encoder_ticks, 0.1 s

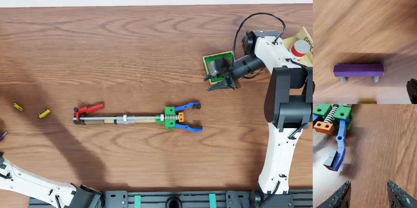R joints 1 136 101 -76 -53 -117, 385 -119 74, -20 80 -57, 96 26 3, 37. L joints 65 139 115 -70 14 -75, 221 647 40, 20 -15 -97, 62 78 1, 93. Camera 22 31 905, 33 3 -94, 0 -100 -4
2061,3590,3203,1183,1441,719,37,2787,3632,3352,1257,2206,1195,93

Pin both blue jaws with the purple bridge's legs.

2061,3590,3203,1183,1441,719,38,2780,3645,3343,1268,2211,1192,94
